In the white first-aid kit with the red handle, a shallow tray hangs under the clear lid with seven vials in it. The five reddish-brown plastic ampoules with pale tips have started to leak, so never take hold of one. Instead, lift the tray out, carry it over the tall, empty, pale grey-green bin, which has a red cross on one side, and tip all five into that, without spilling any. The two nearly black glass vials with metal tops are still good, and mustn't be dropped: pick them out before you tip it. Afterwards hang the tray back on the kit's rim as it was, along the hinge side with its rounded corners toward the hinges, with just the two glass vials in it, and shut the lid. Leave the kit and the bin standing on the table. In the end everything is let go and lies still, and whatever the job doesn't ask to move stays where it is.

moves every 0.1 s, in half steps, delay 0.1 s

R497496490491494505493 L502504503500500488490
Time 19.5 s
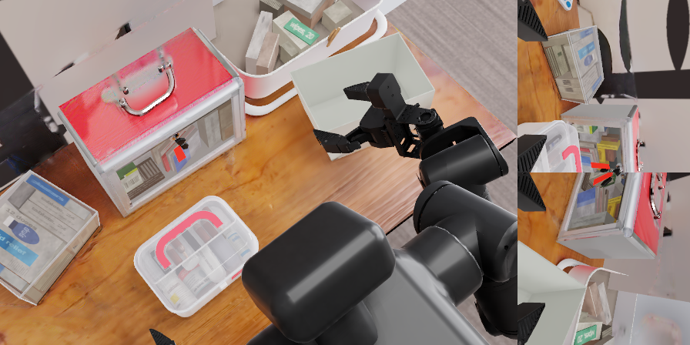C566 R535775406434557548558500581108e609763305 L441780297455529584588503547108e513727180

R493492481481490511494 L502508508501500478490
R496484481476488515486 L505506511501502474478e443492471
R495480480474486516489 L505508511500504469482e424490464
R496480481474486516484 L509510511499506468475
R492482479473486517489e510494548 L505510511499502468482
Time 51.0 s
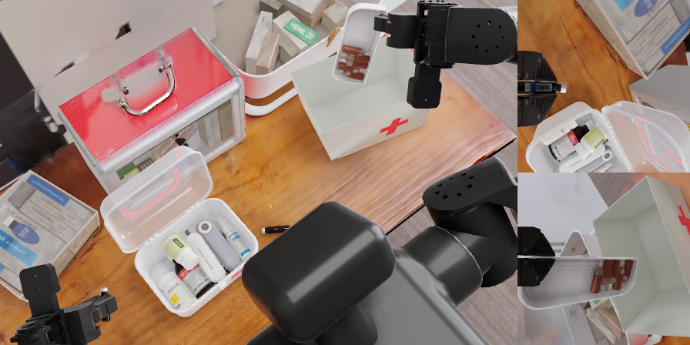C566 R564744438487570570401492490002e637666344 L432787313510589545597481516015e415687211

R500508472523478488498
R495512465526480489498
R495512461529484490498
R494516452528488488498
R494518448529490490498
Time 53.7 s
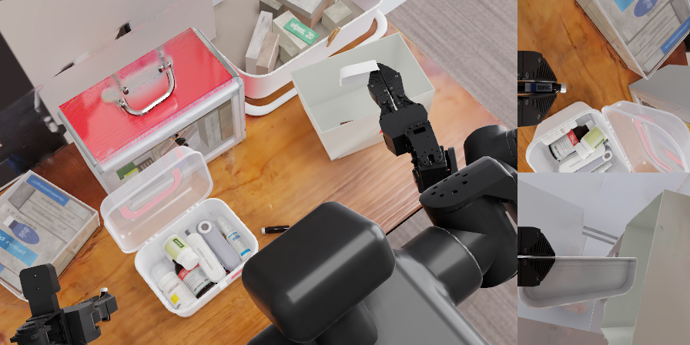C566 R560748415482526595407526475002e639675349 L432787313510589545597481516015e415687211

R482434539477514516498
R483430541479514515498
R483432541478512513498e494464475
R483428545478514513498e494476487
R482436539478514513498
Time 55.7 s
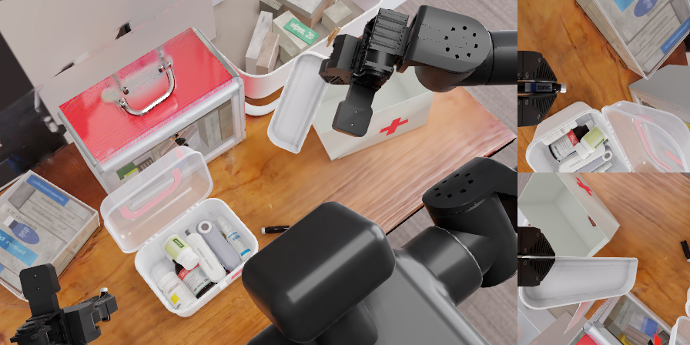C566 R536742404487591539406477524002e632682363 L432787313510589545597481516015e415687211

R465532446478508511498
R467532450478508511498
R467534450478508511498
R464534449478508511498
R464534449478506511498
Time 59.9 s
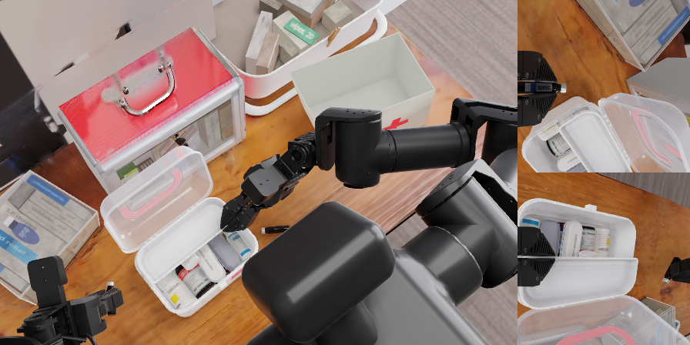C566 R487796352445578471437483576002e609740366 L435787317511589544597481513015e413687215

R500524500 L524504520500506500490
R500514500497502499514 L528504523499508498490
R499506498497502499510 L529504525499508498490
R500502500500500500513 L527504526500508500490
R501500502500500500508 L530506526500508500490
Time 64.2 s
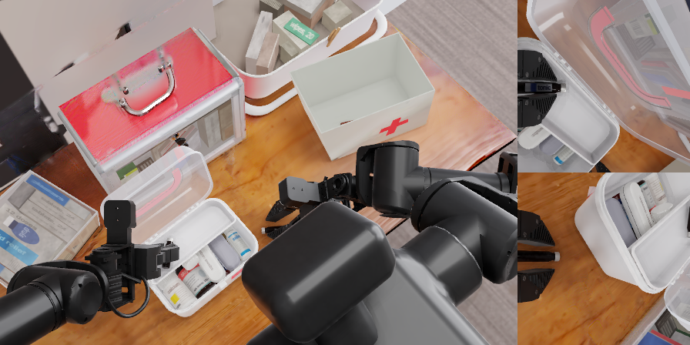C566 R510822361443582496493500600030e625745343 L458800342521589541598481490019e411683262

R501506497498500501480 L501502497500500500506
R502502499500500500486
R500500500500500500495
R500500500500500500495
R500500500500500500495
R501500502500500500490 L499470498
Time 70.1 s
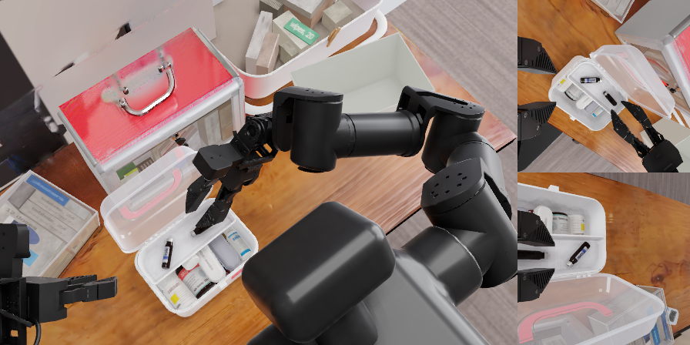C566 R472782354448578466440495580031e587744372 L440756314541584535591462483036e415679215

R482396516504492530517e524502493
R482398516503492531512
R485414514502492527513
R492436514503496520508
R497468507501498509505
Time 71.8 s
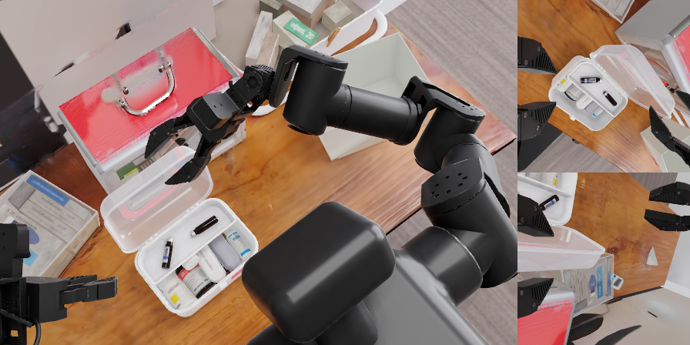C566 R457762368430562464438474574055e585744373 L440756314541584535591462483036e415679215

R511528484505500504500
R530506461509500506500
R542496446513500511500
R545498447517500513500
R548506440518498515507
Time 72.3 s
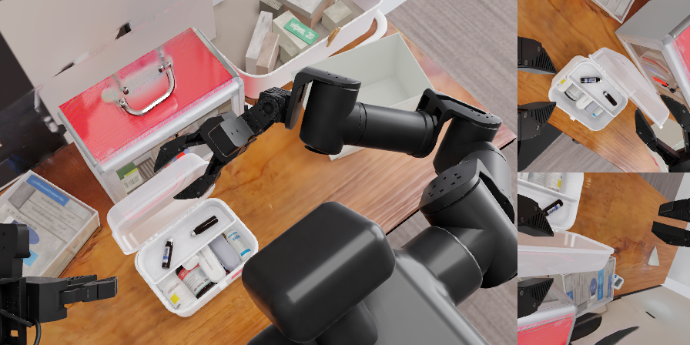C566 R462765361426560470441464572055e594745369 L440756314541584535591462483036e415679215

R548510440522500517507e583498456
R534512460513500511505e555500467
R532520457510498508509
R535526458518500515507
R536530452513498511505
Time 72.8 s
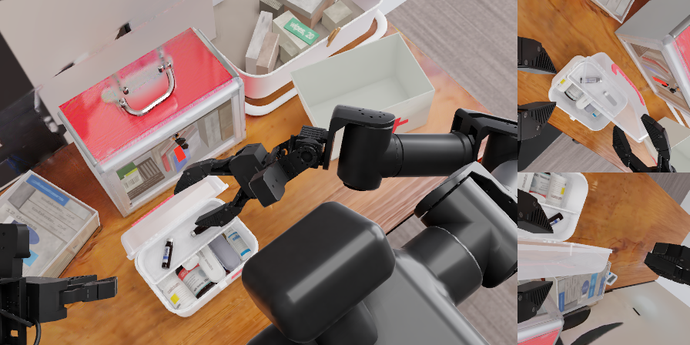C566 R470767351418553480448444564065e611744361 L440756314541584535591462483036e415679215

R536544452510498505510
R531550455512500509509
R529550455508498505507
R527556460505498504508
R524562467506500506506
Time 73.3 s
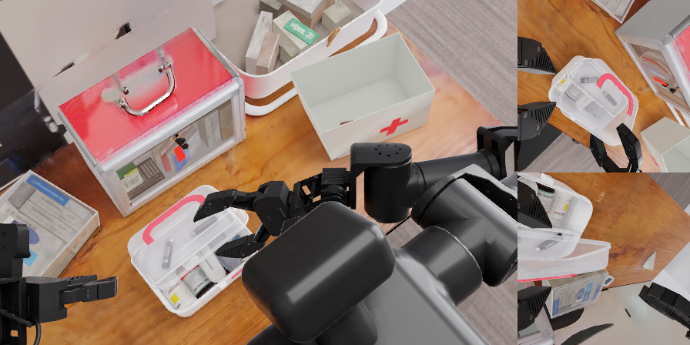C566 R477776341413547485453432557076e621740356 L440756314541584535591462483036e415679215

R519550474
R515540479502500499500
R513538483
R515542479
R511532484500500500500
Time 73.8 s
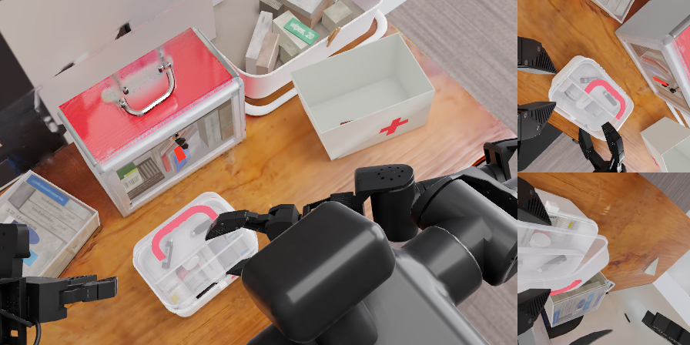C566 R481787335412546487455430555081e624739352 L440756314541584535591462483036e415679215

R514508480
R519490477
R520464479500492500500
R517450485500488500500
R508430502501480502500e507452535
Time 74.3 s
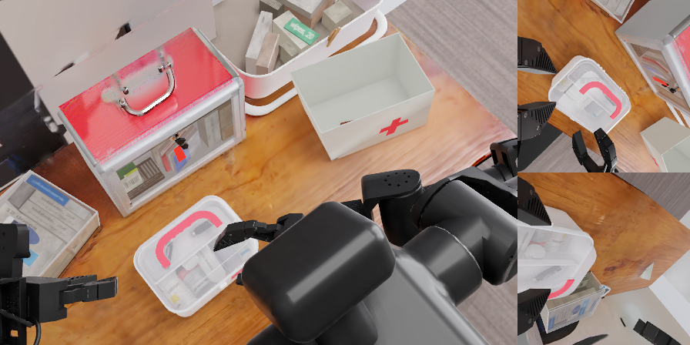C566 R485786330413546484453430554081e626736353 L440756314541584535591462483036e415679215

R505416511501470502500e500448542
R498424524504476502500
R497442525505484501500
R498470513503492501500
R498490508
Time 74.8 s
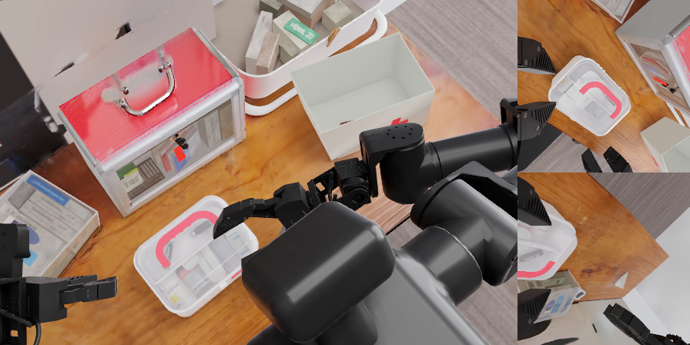C566 R487769332417546467444430544081e627726361 L440756314541584535591462483036e415679215

hold
hold
hold
hold
hold
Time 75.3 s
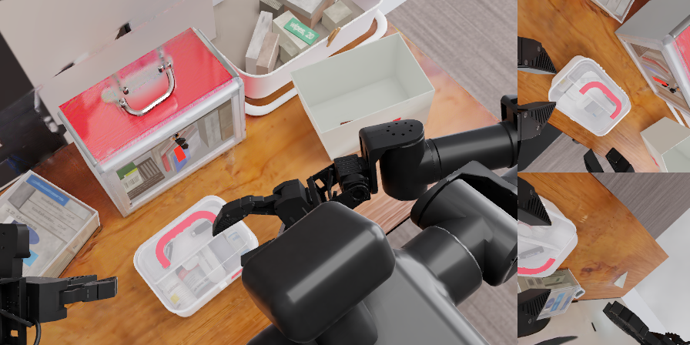C566 R487769332417546467444430543081e626725362 L440756314541584535591462483037e415679215

hold
hold
hold
hold
hold
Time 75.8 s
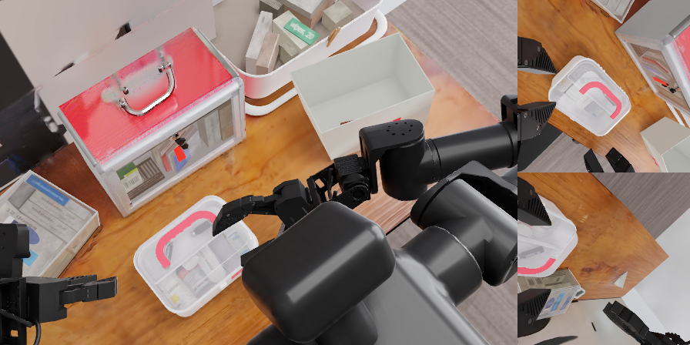C566 R487769332417546467444430543081e626725362 L440756314541584535591462483037e415679215

hold
hold
hold
hold
hold
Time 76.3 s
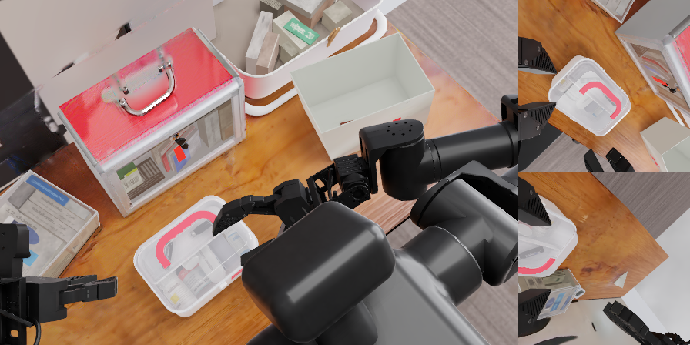C566 R487769332417546467444430543081e626725362 L440756314541584535591462483037e415679215

done
